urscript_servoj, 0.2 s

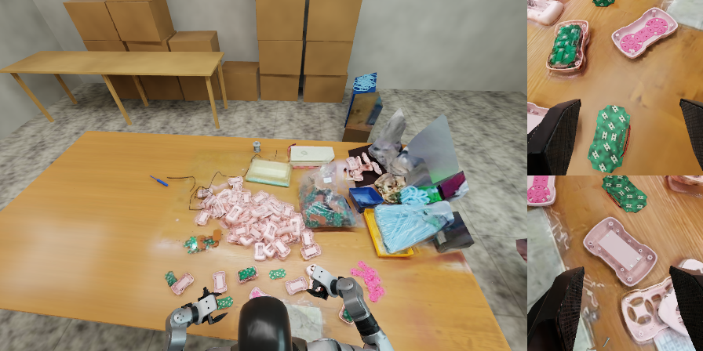R joints -3 -61 -17 -32 29 53 59, 237 -173 109, 39 60 -70, 84 -54 1, 54. L joints 17 51 29 -38 -19 25 -72, 190 160 104, 38 -70 -60, -92 -36 -15, 62. Camera -63 -5 1036, 69 -2 -72, -6 -100 -3
servoj([-0.0464, -1.0596, -0.2974, -0.5658, 0.5039, 0.9227, 1.0381]) # right
rq_move(89) # right
servoj([0.2995, 0.8852, 0.5041, -0.6574, -0.3239, 0.4354, -1.2489]) # left
rq_move(63) # left

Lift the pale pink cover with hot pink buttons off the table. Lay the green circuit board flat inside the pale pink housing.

servoj([-0.1694, -1.0816, -0.1491, -0.5017, 0.4713, 0.8719, 1.0495]) # right
rq_move(91) # right
servoj([0.1996, 0.9646, 0.3844, -0.6547, -0.2921, 0.4597, -1.2416]) # left
rq_move(64) # left
